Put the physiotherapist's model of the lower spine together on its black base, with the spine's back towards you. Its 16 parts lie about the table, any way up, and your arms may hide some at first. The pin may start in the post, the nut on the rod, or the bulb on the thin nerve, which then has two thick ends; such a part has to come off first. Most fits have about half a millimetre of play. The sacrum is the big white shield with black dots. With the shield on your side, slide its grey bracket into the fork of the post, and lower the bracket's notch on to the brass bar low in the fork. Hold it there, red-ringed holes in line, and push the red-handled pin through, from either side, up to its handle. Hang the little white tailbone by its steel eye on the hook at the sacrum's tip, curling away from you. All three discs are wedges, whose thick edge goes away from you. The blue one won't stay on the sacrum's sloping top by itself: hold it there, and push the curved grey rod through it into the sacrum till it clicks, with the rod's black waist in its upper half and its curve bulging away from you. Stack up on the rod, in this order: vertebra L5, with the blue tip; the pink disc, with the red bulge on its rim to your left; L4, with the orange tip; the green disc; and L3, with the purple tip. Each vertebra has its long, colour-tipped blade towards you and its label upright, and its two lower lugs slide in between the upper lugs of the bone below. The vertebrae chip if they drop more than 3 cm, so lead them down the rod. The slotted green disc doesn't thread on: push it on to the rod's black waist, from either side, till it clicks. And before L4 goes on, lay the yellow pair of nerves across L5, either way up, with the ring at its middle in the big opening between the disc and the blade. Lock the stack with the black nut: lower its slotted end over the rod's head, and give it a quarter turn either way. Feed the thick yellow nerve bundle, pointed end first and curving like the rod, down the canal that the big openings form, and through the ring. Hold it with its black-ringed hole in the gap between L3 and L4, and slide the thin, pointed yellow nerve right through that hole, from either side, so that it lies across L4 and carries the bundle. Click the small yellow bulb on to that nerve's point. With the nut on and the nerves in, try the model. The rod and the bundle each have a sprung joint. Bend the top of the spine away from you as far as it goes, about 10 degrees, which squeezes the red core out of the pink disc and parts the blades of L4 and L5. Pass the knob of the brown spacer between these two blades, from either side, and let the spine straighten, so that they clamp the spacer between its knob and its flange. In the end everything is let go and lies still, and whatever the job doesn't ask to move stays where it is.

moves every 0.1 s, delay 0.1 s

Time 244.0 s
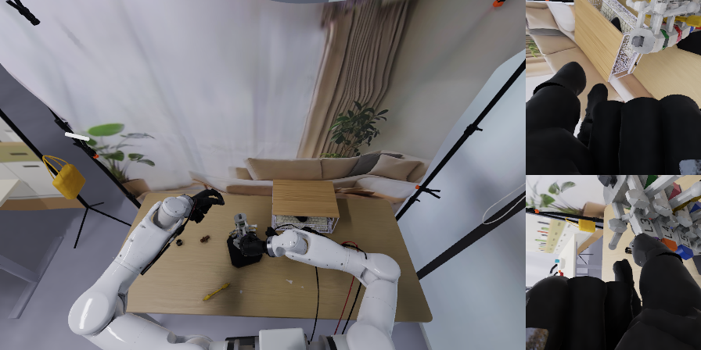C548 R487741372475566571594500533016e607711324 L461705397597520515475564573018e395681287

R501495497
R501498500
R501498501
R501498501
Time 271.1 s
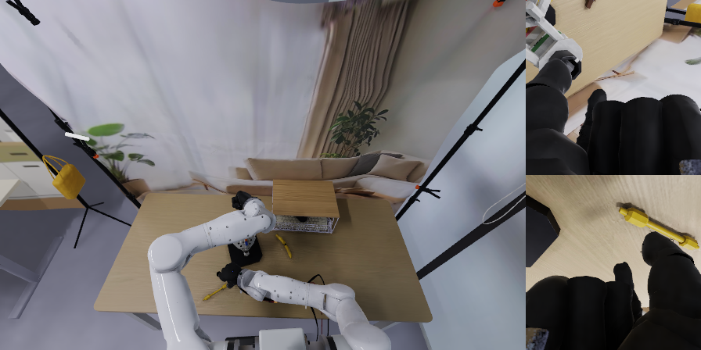C548 R462800347458587475554502416029e577748310 L479726399476597501465491593035e433675324

R505529503
R504530502
R499525499
R496519496
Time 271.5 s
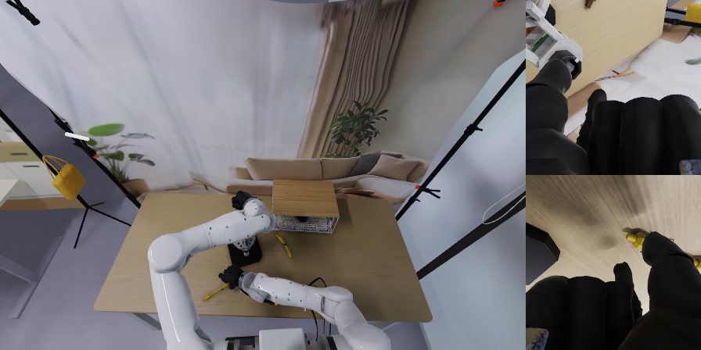C548 R463811349459588475554501416029e575749308 L479726399476597501465491593035e433675324

R495512496
R496509497
R496504498500500500492
R496501498500500500492
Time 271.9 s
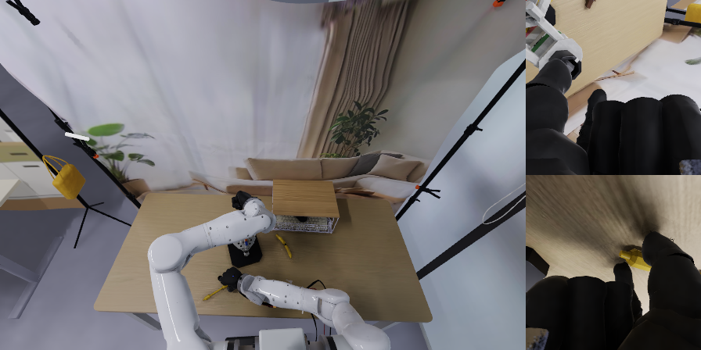C548 R461815347459588475554501416028e573750307 L479726399476597501465491593035e433675324

R496500498500500500488
R495500498500500500491
R497500498500500500490
R499500499500500500494
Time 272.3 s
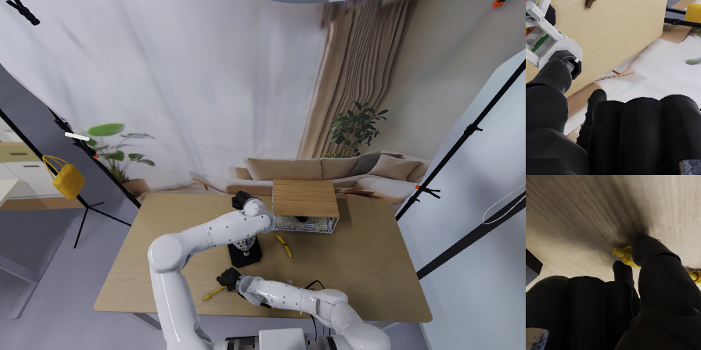C548 R460815347458587475554501416013e571751306 L479726399476597501465491593035e433675324

hold
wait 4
R500489500
R500477500
R499470501
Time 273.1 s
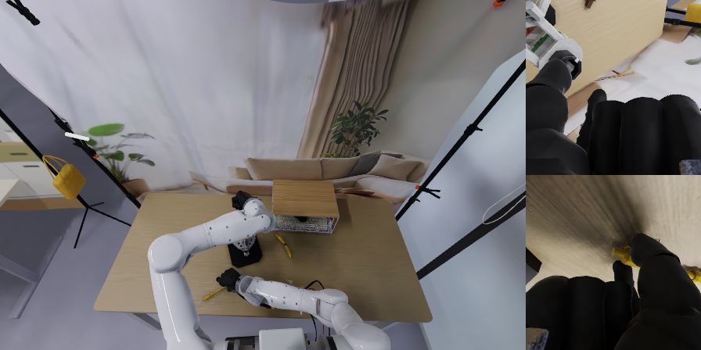C548 R460811346459588474554500416013e572750307 L479726399476597501465491593035e433675324

R499469502
R499481502
R499492503
R501499502
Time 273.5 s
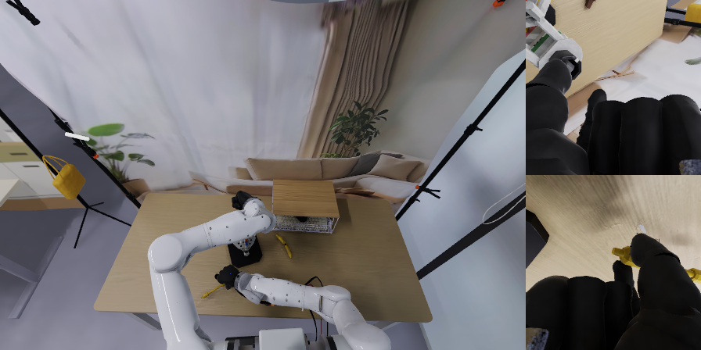C548 R459804346459587475554501416013e574749309 L479726399476597501465491593035e433675324

hold
hold
hold
hold
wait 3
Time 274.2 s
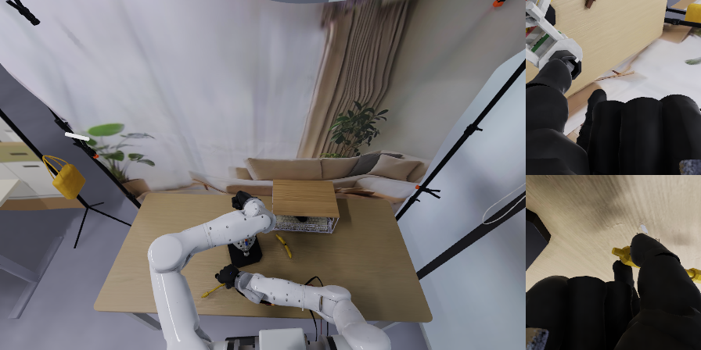C548 R460804347459587475553501416013e576748309 L479726399476597501465491593035e432675323

hold
R506488500497500505490 L503500497497502496496
R512477501494500510490 L505500494495505492500
R516470504493501513490 L506500493495506490500
R516468503493501513490 L507500492494506489500
R514473502495501511490 L506500493495505491500e487501494
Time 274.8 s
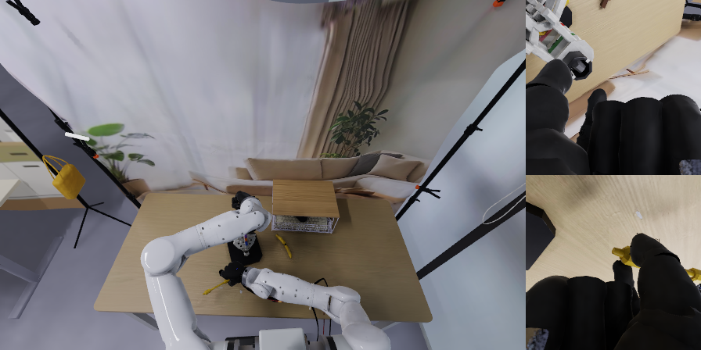C548 R465793347446577466553500415013e584748307 L482726396489599495473502596034e427677322

R514473502495501512490 L506500493495505490500e487502493
R516471501493500514490 L506499492494506489500
R515477503494501510490 L504499494495505491500
R516477504494501511490 L505500493494505490500
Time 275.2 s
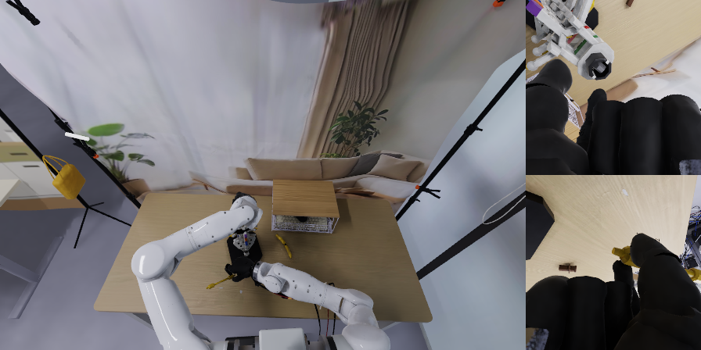C548 R471783348434563460552501415013e593748304 L484725394503599488481512597034e422680319

R516472501492500514490 L508500491493507488500
R515481504495501510490 L504500494495505491500
R515481503495501511490 L505501493495505490500
R518475501491501515490 L508501490493507487500
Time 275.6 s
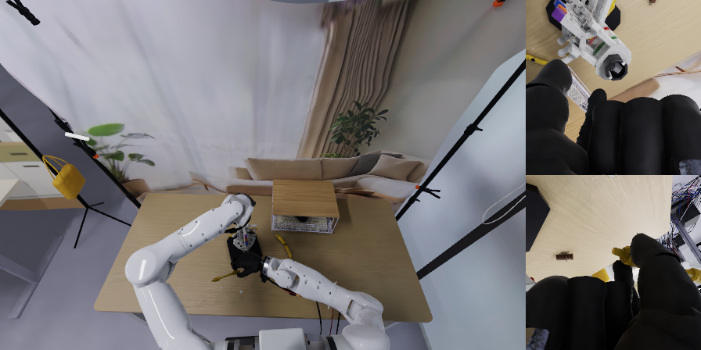C548 R476773348425546453553501415013e600747300 L487725390517596480492522597034e417684316

R522474504491502517490 L508500490492507485500
R522476504491502517490 L508500491492507485500
R523480503490501516490 L506500492492507485500
R523481504491501516490 L506501491491508485500
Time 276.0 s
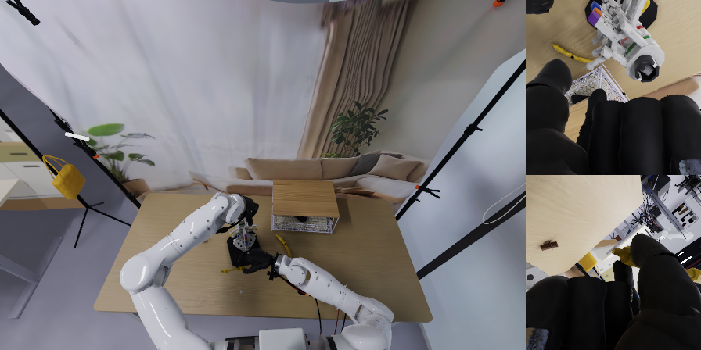C548 R485761349416518449552501415013e606747295 L492724386534588466510532594034e413689314

R523484505491502516490 L507501491491507486500
R523485504490502516490 L507501492492507486500
R522487504490501516490 L507501492492507485500
R522489504490501516490 L506502492491507485500
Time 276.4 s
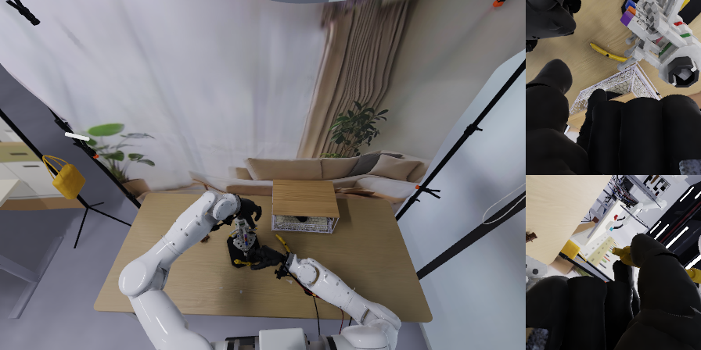C548 R494753351415490449551501414013e610747290 L496724381547574452529538588034e412694312

R522493503490501516490e500506486 L507502492491507485500
R522495503490501516490e499507486 L507501492491507485500
R521497503489502517490 L508502491491507486500
R521499503490501516490 L508502491492508486500
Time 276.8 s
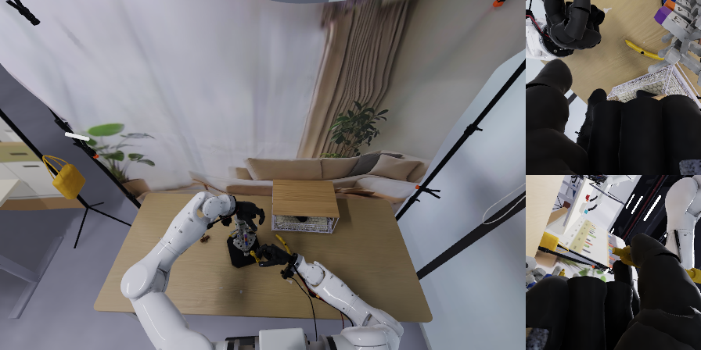C548 R503749352420462454550500413013e610748286 L499723377555557439547539579034e412700312

R520501502490501516490 L508503490492508486500
R520501503490501516490 L508503491491507486500
R515503501491501513490 L509503491491508485500
R511504500493500509490 L509503491491508485500
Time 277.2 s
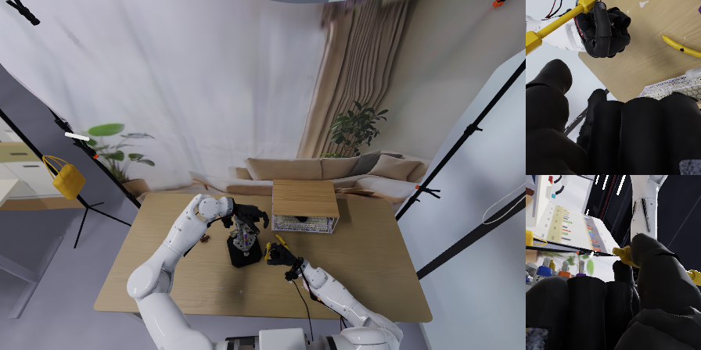C548 R511747354431439462549499413013e609750283 L503723373557537427565534568034e415706313

R505503498496500505490 L508503491491507486500
R500504499e493507492 L508503491491507487500
R498503499e492507492 L505503495494505492500e511515503
R500501501 L504504496496504494500
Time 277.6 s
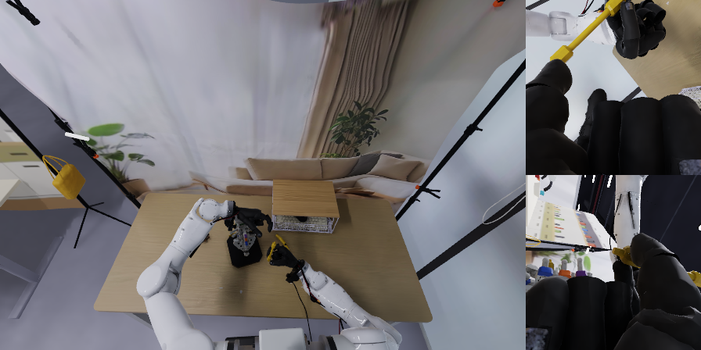C548 R512748353434435464549498413013e608751281 L506723369554519418577528558034e419712314

L505500496496504492500
L505502495495504492500
L504503496496503494500
Re493505494 L504503496496503494500
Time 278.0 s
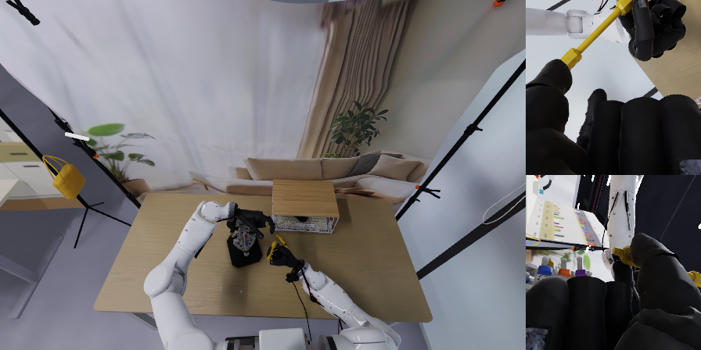C548 R513748354434435464549498413013e607752280 L508723368551510415582522552034e423716316

Re492506494 L505501495495504493500
L503502497497503496500
L501503499
hold
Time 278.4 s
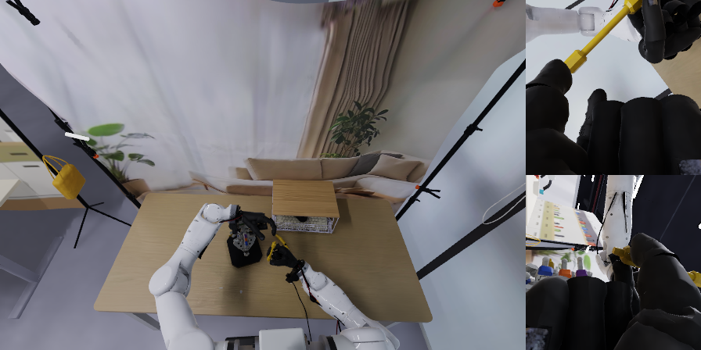C548 R512748354434435464549498413013e606753279 L509723366549504413585519548034e425718316

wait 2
L506502491497503500500
L511502483495506500500
L513502479495507500500
L511502482496505500500
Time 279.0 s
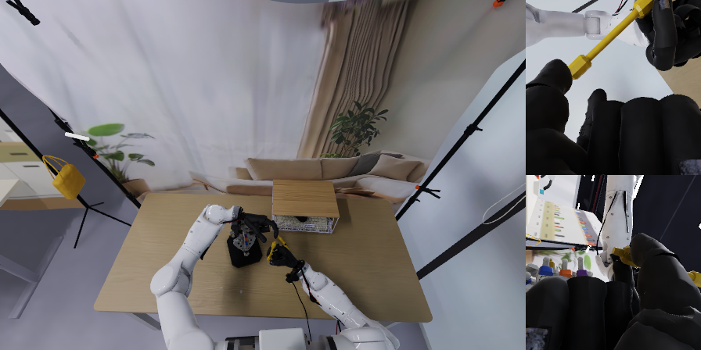C548 R512748354433435464549498413013e606753279 L513723362544499410588521543034e426719316

L508502485497504500500
L505501491498503500500
L504501493
L504500492
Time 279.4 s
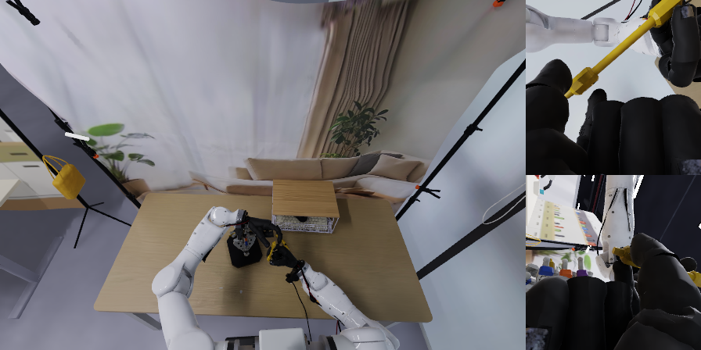C548 R512748354433435464549498413013e606753279 L515723358540496408590522539034e426720316

L504501491
L502501494
L501499497500500500491
L502497499500500500491
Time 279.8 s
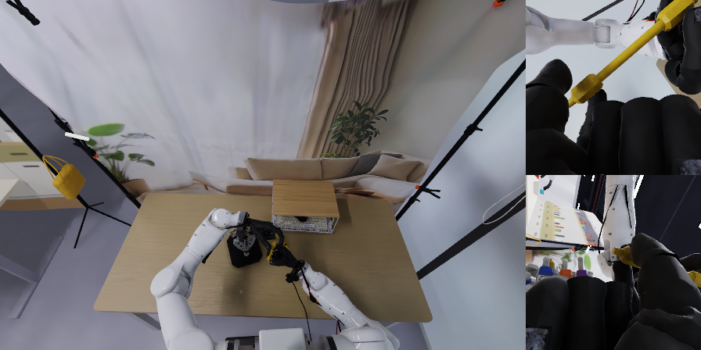C548 R512748354433435464549498413013e606753279 L516723355540496408590522538028e425720315

L502496499500500500488
L502494498500500500491
L502495499500500500490
L501498500500500500494
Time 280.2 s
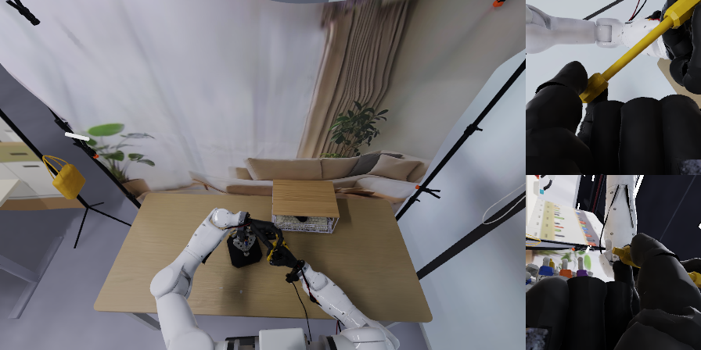C548 R512748354433435464549498413013e606753279 L517722355540496408590522538012e425720315

hold
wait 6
L501494501
L502488501
L503484502
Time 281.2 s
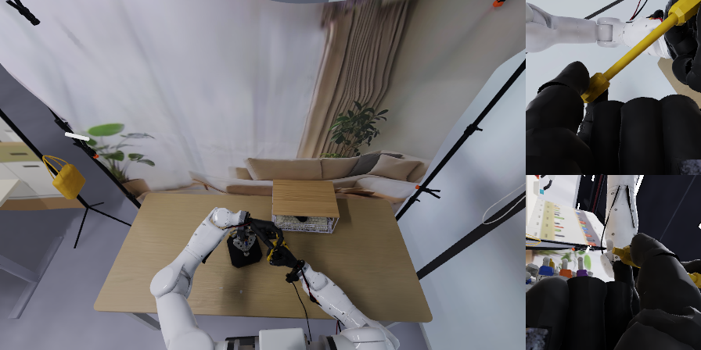C548 R512748354433435464549498413013e606753279 L518720355540496409590522538012e425719316

L503484501
L503485501
L503486500
L502491500
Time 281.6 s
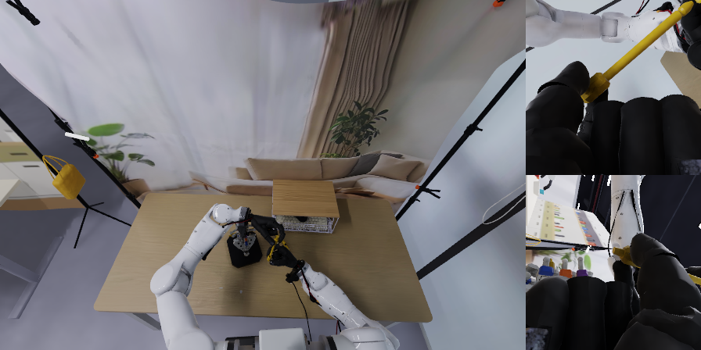C548 R512748354433435464549498413013e606753279 L519714356540496409590522538012e426717317

L500497499
hold
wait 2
R503506502502501495490
R506512503503501490490
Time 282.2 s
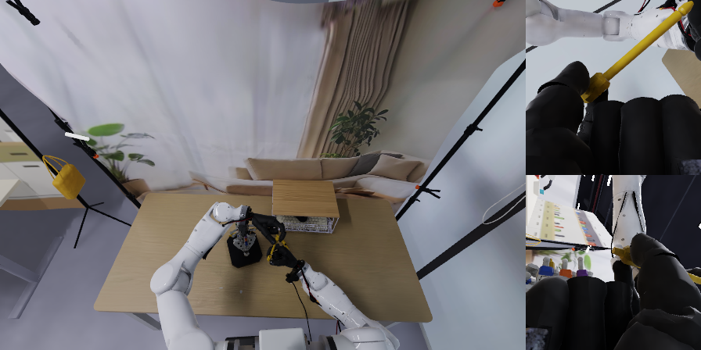C548 R512749353432437463549498413013e607753279 L519713356540496408590522538012e425717317

R511517506503503485490 L494508495500498504500
R513519507505504483490 L489516490501495509500
R513518506505504483490 L484523486502493513500
R512518506504504484490 L482525482502493514500
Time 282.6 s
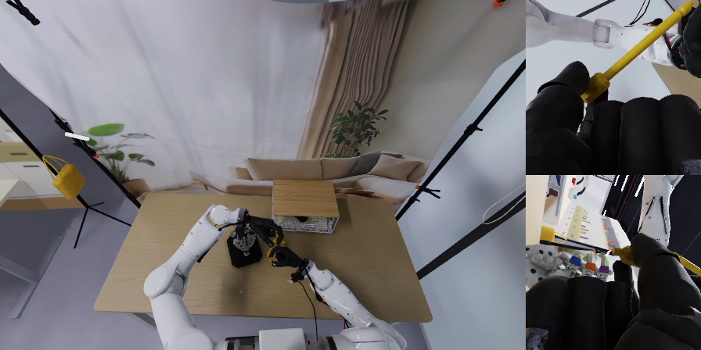C548 R516758356417457463544492411013e612750278 L515718353546502411584531545012e419716312

R508510504503502490490 L487518486501495509500
R508510504503502490490 L488519487503495509500
R509514504504503486490 L486526486505494512500
R509511504503503489490 L487521487504496510500
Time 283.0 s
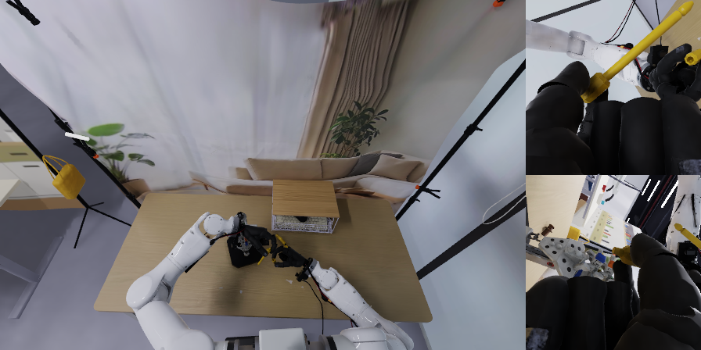C548 R520764357410476464539490408013e616747278 L509727348553514417573542554012e409714304

R508511504503502489490 L490522487505497509500
R508515504504502486490 L489528487508496511500
R508510504503502489490 L490524488506497509500
R508510504503503489490 L492524488509499507500
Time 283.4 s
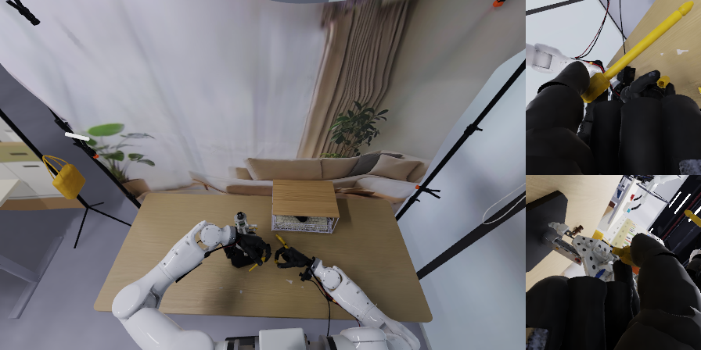C548 R523770359406493466535488407013e619744277 L505737343554529421564547561012e403712297

R509515505504503486490e505496496 L491530489513500508500
R507510504503502490490e503498497 L493523490508501506500
R508510504503502489490 L494523490509502505500
R510516505504503485490 L492530491515502506500
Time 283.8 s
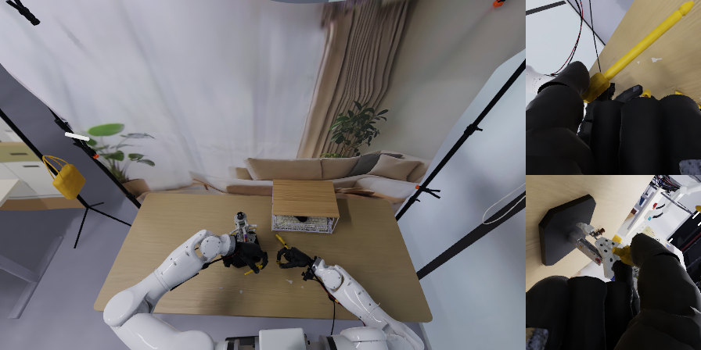C548 R526776360406512469529487405013e621742277 L502747341550547427559542569012e399711292

R507510503503502490490 L494521490509502503500
R506511502503502490490 L495521489509504502500
R509518504504503484490 L492528492515505504500
R510520504505503482490 L490532488515507503500
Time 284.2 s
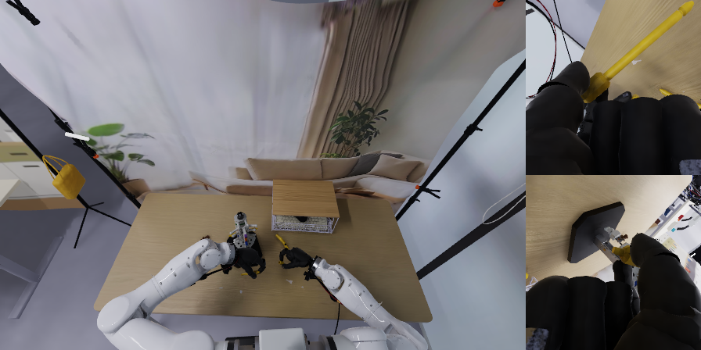C548 R530783363409532475522487403013e623741277 L499758338543564436560532573012e397711287

R509519504505503483490 L491530488515508502500
R509519504505503483490 L491530489515509501500
R509519504505503483490 L491529488514510500500
R509519504504503482490 L490529489513511500500
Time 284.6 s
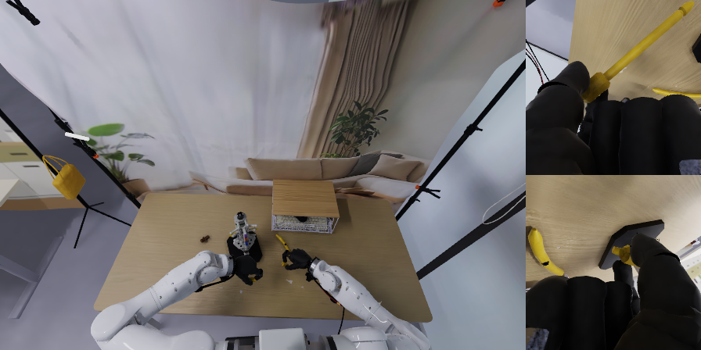C548 R534792365419557483514491401013e623740277 L495770335533579449569516570012e395711282

R508519503504503483490 L491527490512511500500
R503510502503501491490 L495516494506506499500
R502510501502501492490 L494514496505506499500
R505512503503502489490 L493516498508508499500
